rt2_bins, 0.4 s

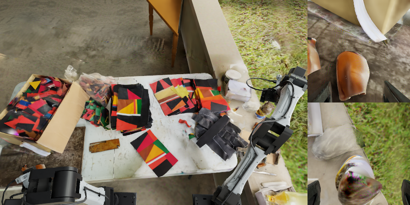R 446 -530 152, 29 -16 -94, -34 -94 6, 87. L 99 560 48, 80 37 -47, 44 -89 6, 54. Camera -122 45 970, 56 1 -83, 2 -100 0

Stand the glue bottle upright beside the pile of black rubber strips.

0 128 128 118 129 130 127 28 125 127 138 127 128 127 113
